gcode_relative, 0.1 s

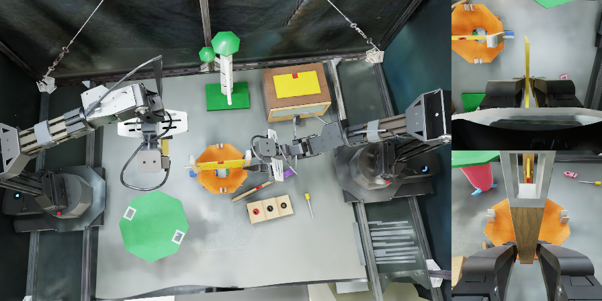R 43 -79 96, 0 83 -56, 100 1 1, 20. L 88 132 285, 0 3 -100, 2 100 3, 4. Camera -184 -12 1019, 28 -1 -96, -9 -100 -1

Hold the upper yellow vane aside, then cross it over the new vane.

T1 G91 G1 X0.0 Y0.0 Z0.0 A0.0 B0.0 C0.0 S0.0
T2 G91 G1 X1.4 Y5.0 Z-1.6 A0.0 B0.0 C0.0 S0.0
